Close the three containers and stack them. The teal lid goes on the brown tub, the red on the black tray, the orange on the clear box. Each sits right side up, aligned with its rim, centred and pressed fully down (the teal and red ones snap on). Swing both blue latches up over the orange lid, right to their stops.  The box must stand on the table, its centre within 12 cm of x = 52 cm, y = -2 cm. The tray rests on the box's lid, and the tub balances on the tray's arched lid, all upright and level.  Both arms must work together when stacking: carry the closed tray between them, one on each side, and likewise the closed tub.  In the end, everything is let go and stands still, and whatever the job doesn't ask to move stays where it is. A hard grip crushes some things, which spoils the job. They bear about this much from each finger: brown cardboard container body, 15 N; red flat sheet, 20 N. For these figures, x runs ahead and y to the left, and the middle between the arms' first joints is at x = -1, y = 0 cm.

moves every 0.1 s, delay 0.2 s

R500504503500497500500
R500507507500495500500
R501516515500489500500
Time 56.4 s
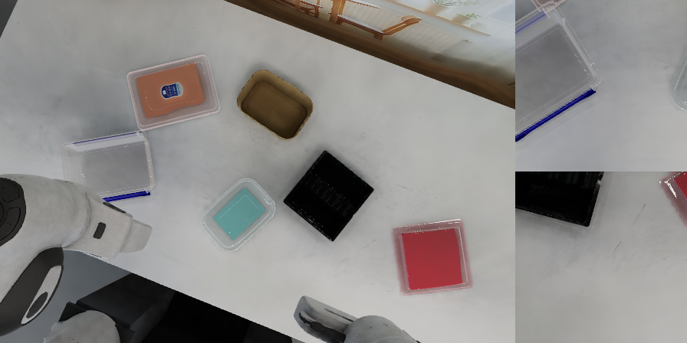C585 R536666205499600502592502460078e491581099 L434669249499600498592500462078e388581145

R501525522500484500500
R501534529499479500500
R502541533498476500500
R503535528498481500500
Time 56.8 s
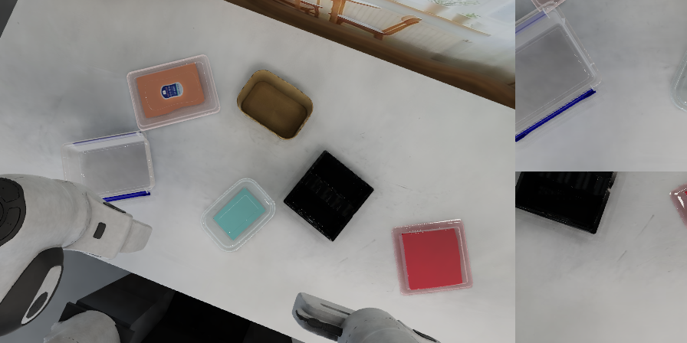C585 R536670210500600504596502472078e493580104 L434669249499600498592500462078e388581145

R505535530497480500493
R507535532498478499493
R507529528498481499500
R506532530498480499500
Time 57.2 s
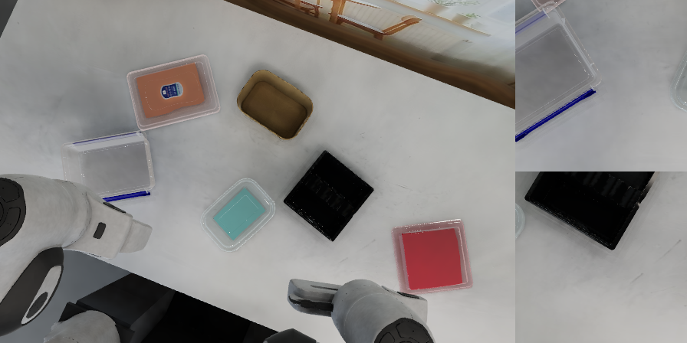C585 R536680218499600503600502491066e499576116 L434669249499600498592500462078e388581145

R506535532498478499500
R506530528498480499500
R506534530498479499500
R506536533498478499500
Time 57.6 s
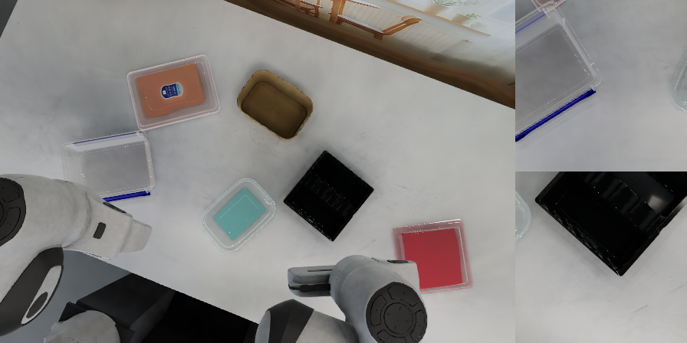C585 R536688225499600503599501510070e504575128 L434669249499600498592500462078e388581145

R506531529498481499500
R505534531498480499494
R505537533499478499494
R505532529499481499500
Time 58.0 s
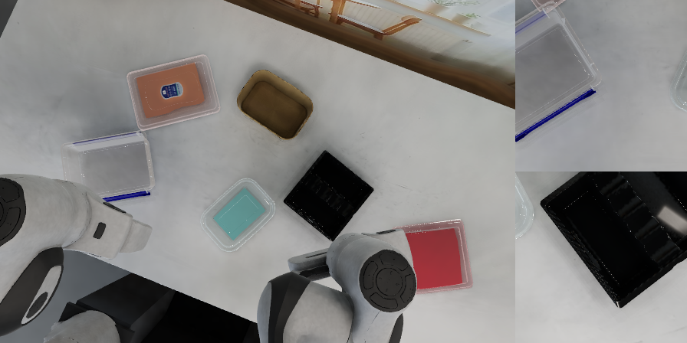C585 R537695233499600502596500529067e508575141 L434669249499600498592500462078e388581145

R505535531499480500500
R505537534499478500500
R504533530499481500500
R502535532499481500500
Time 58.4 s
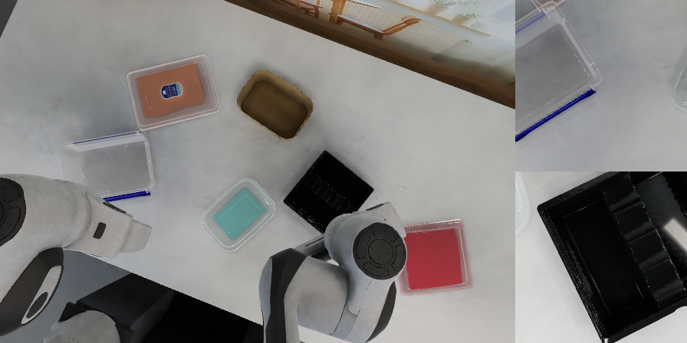C585 R538703240500600502588499547064e511578153 L434669249499600498592500462078e388581145

R501535531499482500500
R500533531499482500500
R500526523499487501500
R501523521499488501495
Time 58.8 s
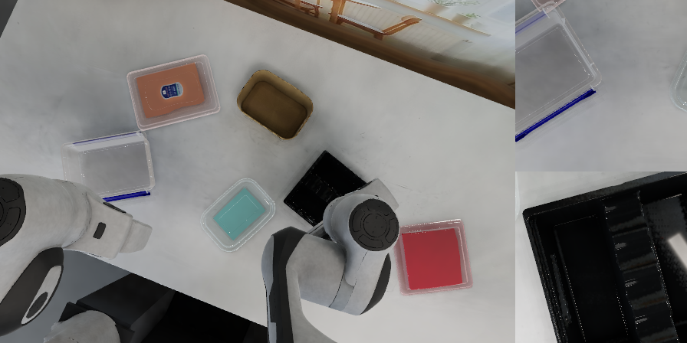C585 R538711248500600501578499562064e513582164 L434669249499600498592500462078e388581145

R502520518500489500495
R502518517500490500500
R502517515500491500500
R502516513500492500500
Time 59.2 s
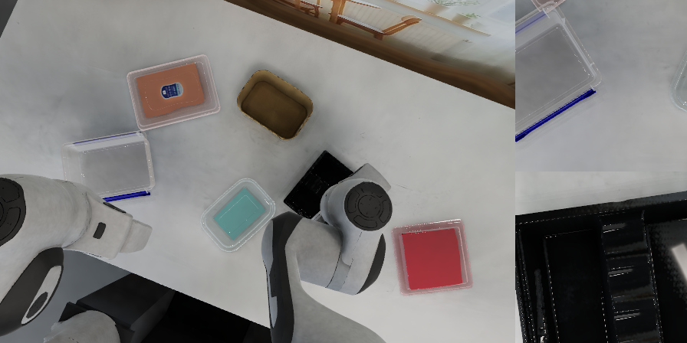C585 R538716253500600500571500570058e514586170 L434669249499600498592500462078e388581145

R503514510500494500500
R503513509500494500500
R503512509500494500500
R503513509500494500500
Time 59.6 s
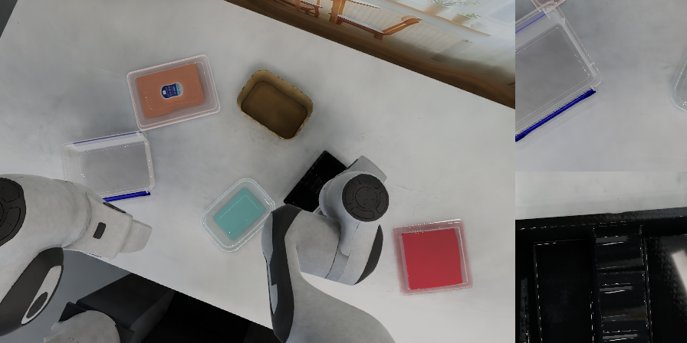C585 R538719255500600500568500574058e515588174 L434669249499600498592500462078e388581145

R503512508500494500500
R503510506500495500500
R503509505500497500500
R503507503
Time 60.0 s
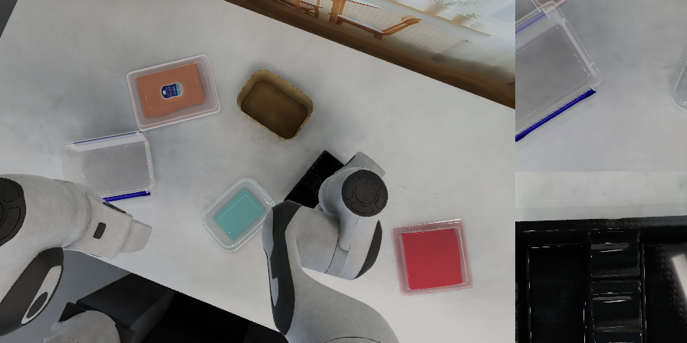C585 R538720257500600500565500576058e516589175 L434669249499600498592500462078e388581145

R503506503
R502506502
R502506502
R502506502
R502506502
R502506502
R502506501
R502504501
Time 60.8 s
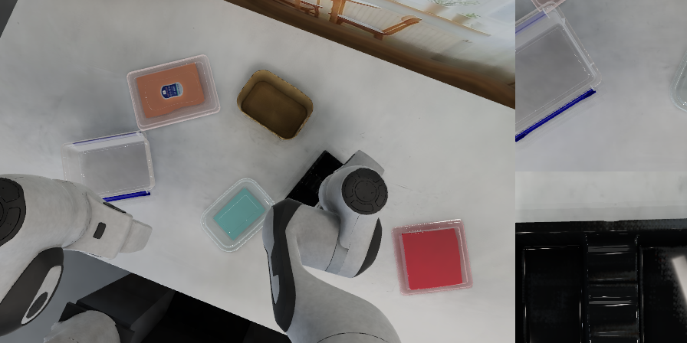C585 R538721257500600500564500577058e516590176 L434669249499600498592500462078e388581145

R502502501
hold
hold
hold
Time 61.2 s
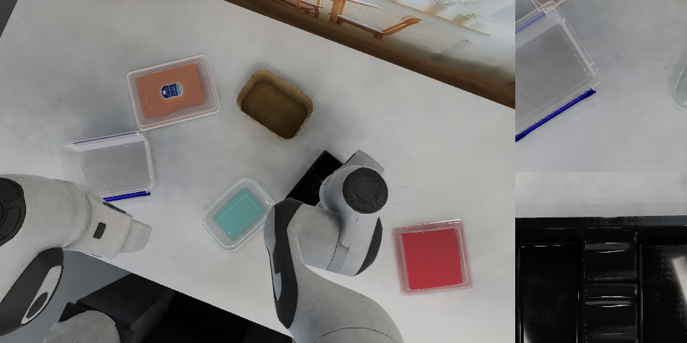C585 R539722258500600500564500577058e517591177 L434669249499600498592500462078e388581145

hold
hold
R499505499
R499511499
R499522499
